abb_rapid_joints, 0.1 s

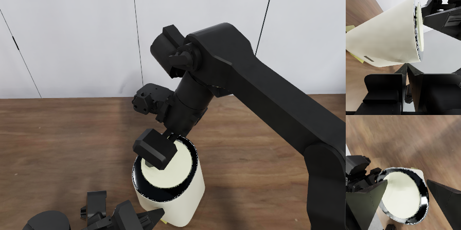R joints 25 101 108 -83 -17 -25, 304 -49 203, 8 37 -93, 80 -58 -16, 86. L joints -44 52 29 13 21 -67, 196 -26 149, 41 -90 -16, -24 -28 93, 0. Camera -14 -19 599, 71 -12 -69, -16 -99 0
T_ROB_R: MoveAbsJ [25.4,100.9,107.5,-82.6,-17.3,-24.7], vmax, fine, tool0;
T_ROB_R: g_MoveTo 86.0;
T_ROB_L: MoveAbsJ [-43.7,52.2,29.0,13.3,21.4,-67.2], vmax, fine, tool0;
T_ROB_L: g_MoveTo 0.3;

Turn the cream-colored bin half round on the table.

T_ROB_R: MoveAbsJ [25.8,100.3,107.1,-82.8,-14.5,-14.2], vmax, fine, tool0;
T_ROB_R: g_MoveTo 85.8;
T_ROB_L: MoveAbsJ [-40.0,49.9,26.6,15.4,20.9,-69.3], vmax, fine, tool0;
T_ROB_L: g_MoveTo 0.0;
